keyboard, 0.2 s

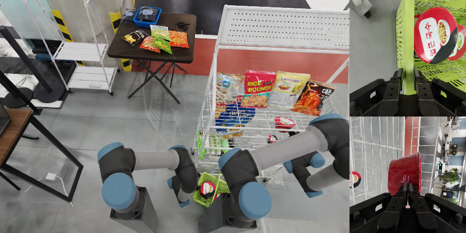R 795 1118 652, -2 42 91, -1 -91 42, 2. L 209 1661 409, 34 93 -17, 83 -38 -41, 17. Camera 1849, 2 83 56, 100 -2 0

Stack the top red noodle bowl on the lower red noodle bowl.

R> r1 w1 x1 L> x17
